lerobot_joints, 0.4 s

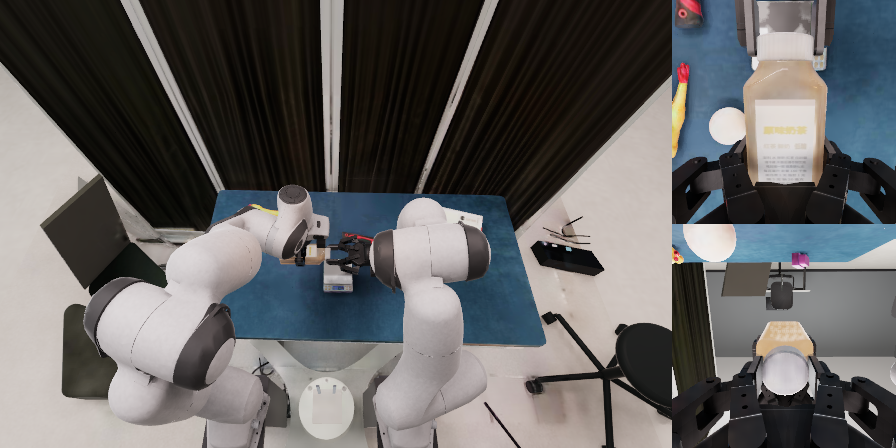R joints 21 26 -25 -140 91 79 -29, 411 -28 172, 0 100 -1, -100 0 0, 38. L joints -13 -6 -11 -145 -2 140 23, 411 68 177, 0 0 -100, -100 1 0, 56. Camera -82 -25 1197, 51 -1 -86, 0 -100 2
{"right_j1.pos": 21.0, "right_j2.pos": 26.4, "right_j3.pos": -25.2, "right_j4.pos": -140.0, "right_j5.pos": 90.7, "right_j6.pos": 79.3, "right_j7.pos": -29.3, "right_grip.pos": 45, "left_j1.pos": -12.9, "left_j2.pos": -5.6, "left_j3.pos": -10.8, "left_j4.pos": -145.4, "left_j5.pos": -2.1, "left_j6.pos": 139.7, "left_j7.pos": 23.2, "left_grip.pos": 65}

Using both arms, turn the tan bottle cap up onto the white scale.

{"right_j1.pos": 22.0, "right_j2.pos": 23.0, "right_j3.pos": -25.7, "right_j4.pos": -141.3, "right_j5.pos": 89.9, "right_j6.pos": 83.0, "right_j7.pos": -27.4, "right_grip.pos": 0, "left_j1.pos": -13.2, "left_j2.pos": -6.5, "left_j3.pos": -9.7, "left_j4.pos": -146.9, "left_j5.pos": -6.7, "left_j6.pos": 141.7, "left_j7.pos": 27.6, "left_grip.pos": 18}
